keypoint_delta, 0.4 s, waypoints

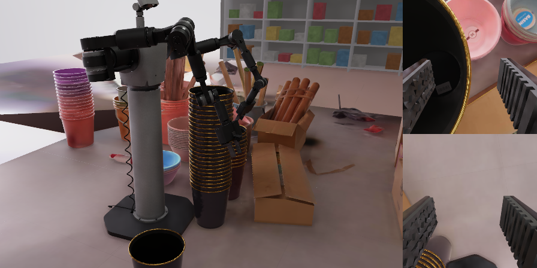R 161 645 1517, 33 91 -25, -60 0 -80, 47. L 255 723 2285, -36 88 29, 62 0 78, 47. Camera 1252, 0 34 94, 100 0 0

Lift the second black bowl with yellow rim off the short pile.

R500500500503500504497500496 L496541508492501487510501510
